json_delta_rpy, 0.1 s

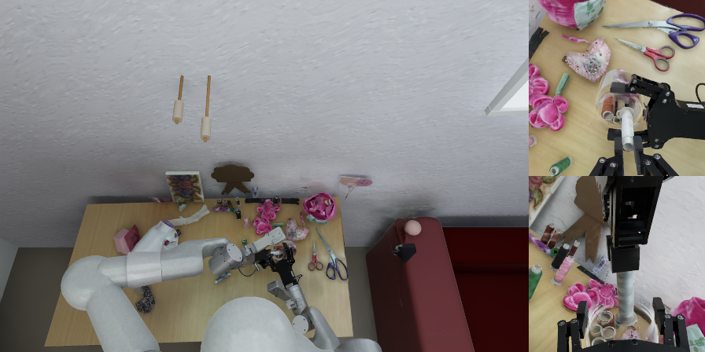R 379 -73 119, 95 31 4, 23 -79 57, 66. L 354 -39 180, 28 -50 -82, -89 -46 -2, 11. Camera 43 -19 1314, 48 -1 -88, -5 -100 -1

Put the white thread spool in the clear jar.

{"right": {"grip": 0.63}, "left": {"position": {"x": -0.2, "y": -0.9, "z": -1.1}, "grip": 0.00}}
